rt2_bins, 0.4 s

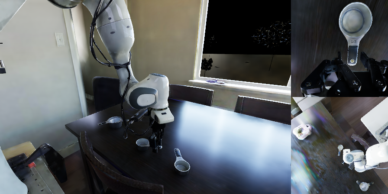R 520 -101 31, -1 0 -100, 96 26 -1, 51. Camera 69 -423 478, 71 62 -33, 65 -76 -1

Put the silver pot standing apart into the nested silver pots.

0 128 128 129 128 128 129 224
